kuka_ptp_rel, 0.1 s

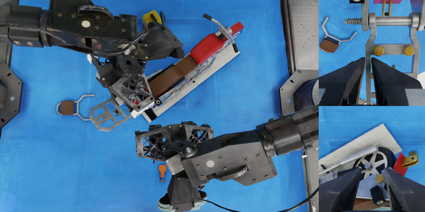R joints 21 18 -1 -21 72 -69, -94 -28 142, 31 15 -94, -12 99 11, 26. L joints 2 14 -4 -10 91 -37, -21 80 178, -17 19 -97, -77 -64 2, 6. Camera -141 5 675, 19 -3 -98, 1 -100 4

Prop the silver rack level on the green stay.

R: PTP_REL {A1 0.47, A2 1.31, A3 -0.60, A4 2.20, A5 1.09, A6 6.78}
R: GRIP(27.7)
L: GRIP(0.0)
